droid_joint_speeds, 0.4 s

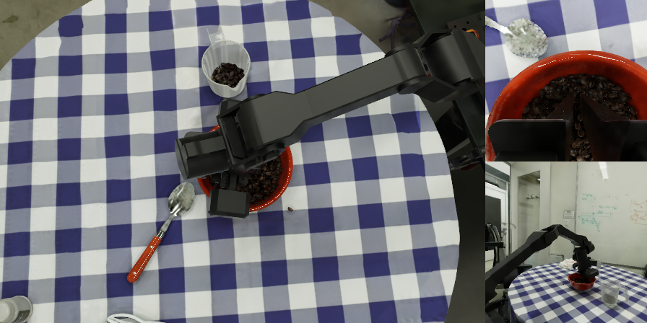R joints -2 147 128 -57 6 22, 548 -33 34, 23 -10 -97, -41 -91 0, 6. Camera 580 165 903, -7 -22 -97, -95 32 0

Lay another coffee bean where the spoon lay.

[0.01, -0.04, 0.01, -0.05, 0.00, 0.01, 0.99]
